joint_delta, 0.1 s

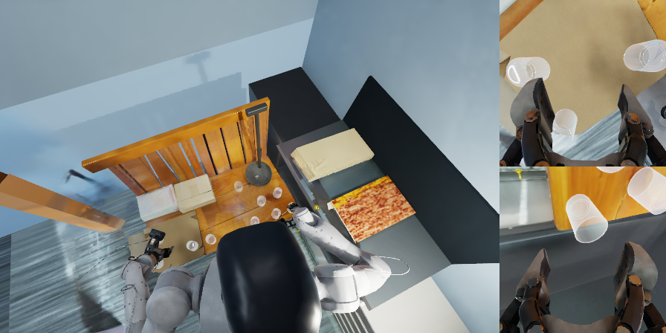R joints -86 -36 48 -116 -106 -56 49, 347 -243 120, 39 -1 -92, 83 44 35, 76. L joints 144 -68 -121 -109 63 -38 -32, 189 453 144, 52 -16 -84, -30 -95 0, 76. Camera 57 11 1359, 42 -1 -91, -4 -100 -1

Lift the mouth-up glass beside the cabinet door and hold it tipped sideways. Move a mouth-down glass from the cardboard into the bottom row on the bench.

R664525318530523491508499 L524509480536520470539499
